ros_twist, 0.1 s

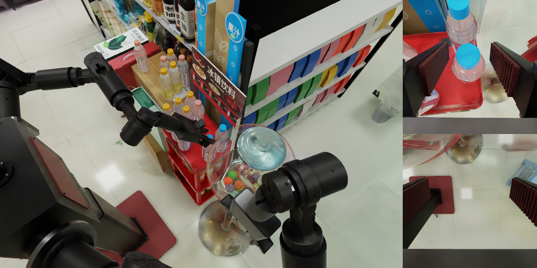R 329 -462 352, 1 2 -100, -2 -100 -2, 86. L 508 -130 216, 56 -10 -82, -18 -98 0, 49. Camera 182 -476 1038, 32 39 -86, 76 -65 -1

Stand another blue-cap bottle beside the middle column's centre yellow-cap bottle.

right_twist: {linear: {x: 0.000, y: 0.000, z: 0.000}, angular: {x: 0.00, y: 0.00, z: 0.00}}
right_gripper: {position: 0.086}
left_twist: {linear: {x: 0.002, y: 0.008, z: -0.055}, angular: {x: 0.02, y: 0.01, z: -0.02}}
left_gripper: {position: 0.050}
